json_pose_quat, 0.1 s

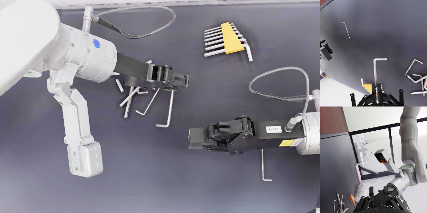R 381 -26 147, -4 100 4, 17 -3 98, 20. L 476 13 88, -1 -64 -76, 18 75 -64, 3. Camera 287 4 720, 24 4 -97, -1 -100 -4
{"right": {"position": [0.381, -0.026, 0.147], "rotation": [0.076, -0.046, -0.692, -0.716], "gripper": 0.020}, "left": {"position": [0.476, 0.013, 0.088], "rotation": [0.026, 0.088, 0.935, -0.342], "gripper": 0.003}}

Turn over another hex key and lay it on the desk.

{"right": {"position": [0.385, -0.027, 0.142], "rotation": [0.061, -0.037, -0.691, -0.720]}, "left": {"position": [0.467, 0.014, 0.096], "rotation": [0.026, 0.070, 0.909, -0.410], "gripper": 0.000}}
